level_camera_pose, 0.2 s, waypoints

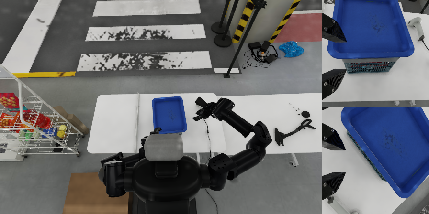R 241 1237 605, -35 90 24, 57 0 82, 45. L -34 1229 455, 23 84 49, 4 49 -87, 55. Camera 1489, -2 87 49, 100 2 0
R560809401465590524557500582045 L492807364523584549504549413055

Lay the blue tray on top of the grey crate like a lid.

R560809401465590524557500582046 L490805364523583550505550414056
